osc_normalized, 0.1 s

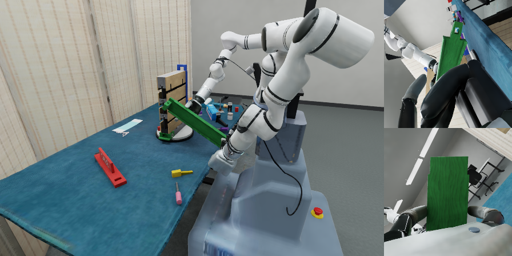R 351 150 196, -1 97 26, 55 22 -80, 60, tips -4 84 135, -14 134 153, -15 87 76, -34 79 72, -51 80 66. L 156 241 104, 42 -91 5, 36 11 -92, 71, tips 5 79 138, 19 141 152, 21 87 84, 37 78 73, 54 80 67. Camera 1 906 486, 34 -85 -40, -93 -37 -1

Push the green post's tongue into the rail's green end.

[-0.007, -0.034, 0.026, -0.065, -0.070, 0.054, 0.72, 0.000, 0.000, 0.000, 0.000, 0.000, 0.000, 0.000, 0.000, 0.000, 0.000, 0.000, 0.000, 0.000, 0.000, 0.000, 0.000, 0.000, 0.000, 0.000, 0.000, 0.000, -0.49, 0.000, 0.000, 0.000, 0.000, 0.000, 0.000, 0.000, 0.000, 0.000, 0.000, 0.000, 0.000, 0.000, 0.000, 0.000]
